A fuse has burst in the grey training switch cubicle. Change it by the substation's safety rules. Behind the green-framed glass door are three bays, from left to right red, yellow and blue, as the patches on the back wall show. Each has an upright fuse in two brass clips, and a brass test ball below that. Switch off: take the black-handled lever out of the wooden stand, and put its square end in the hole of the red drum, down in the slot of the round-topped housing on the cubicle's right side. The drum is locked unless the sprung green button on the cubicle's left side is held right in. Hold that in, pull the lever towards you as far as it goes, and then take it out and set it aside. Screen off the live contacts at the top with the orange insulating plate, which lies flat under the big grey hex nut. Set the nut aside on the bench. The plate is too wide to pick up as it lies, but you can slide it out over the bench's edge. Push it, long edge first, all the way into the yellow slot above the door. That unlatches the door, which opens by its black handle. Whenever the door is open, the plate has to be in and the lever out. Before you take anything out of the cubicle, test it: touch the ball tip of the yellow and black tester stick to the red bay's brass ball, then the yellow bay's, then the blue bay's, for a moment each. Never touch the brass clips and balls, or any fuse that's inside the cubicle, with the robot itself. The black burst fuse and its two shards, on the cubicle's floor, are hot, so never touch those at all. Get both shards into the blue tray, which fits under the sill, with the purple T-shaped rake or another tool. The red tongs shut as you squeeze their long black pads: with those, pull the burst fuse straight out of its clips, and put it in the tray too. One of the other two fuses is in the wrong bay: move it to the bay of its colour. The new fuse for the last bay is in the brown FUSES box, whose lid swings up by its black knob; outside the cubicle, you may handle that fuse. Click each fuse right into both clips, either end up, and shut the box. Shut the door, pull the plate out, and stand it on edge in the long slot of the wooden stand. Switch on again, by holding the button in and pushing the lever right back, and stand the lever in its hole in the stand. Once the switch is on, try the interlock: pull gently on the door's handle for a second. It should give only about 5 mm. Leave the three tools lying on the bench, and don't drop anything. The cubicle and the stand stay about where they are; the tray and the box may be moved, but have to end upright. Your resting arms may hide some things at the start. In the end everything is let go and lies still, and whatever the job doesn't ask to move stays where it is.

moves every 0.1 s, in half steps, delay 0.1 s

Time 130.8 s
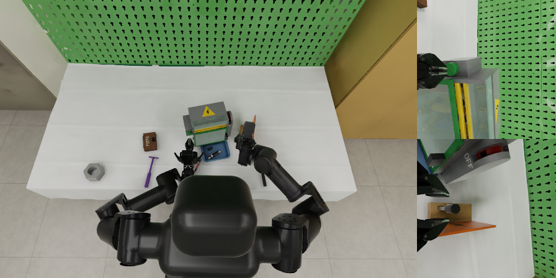C565 R550776384514569571598499482031e601743283 L480769374500517598600500500000e405752276

hold
hold
R503514516
R505528530
R508536539
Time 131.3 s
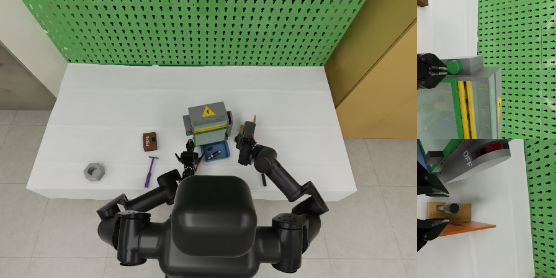C565 R551778386514569571598499482031e600743284 L480770374500517599600500500000e406752276

R506538540
R505536539
R504534537
R502518523
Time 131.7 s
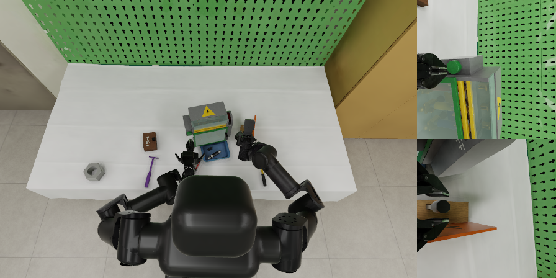C565 R553786393514569571598499482031e597743287 L480770374500517599600500500000e406752276

R501504507
R497498503500500500476
R496498501500500500476
R496498501500500500484
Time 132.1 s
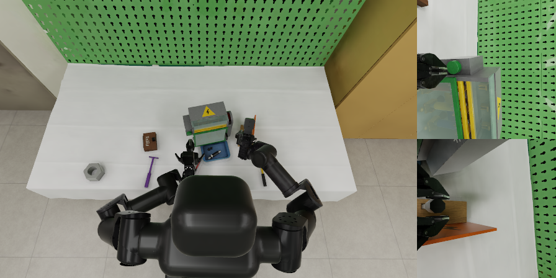C565 R553788395514569571598499481022e596743288 L480770374500517599600500500000e406752276

R497498503500500500488
R499498501501498499488
R499500501500498500488
R500478500
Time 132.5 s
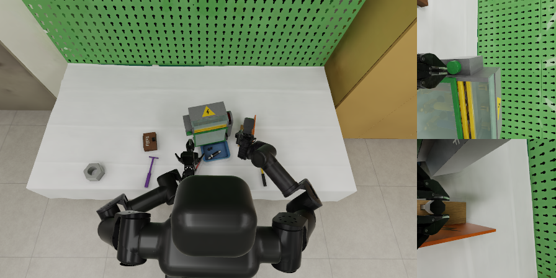C565 R553787395514569571598499482020e596743288 L480770374500517599600500500000e406752276

R500452500
R501434504
R501432504
R505420493516496499490
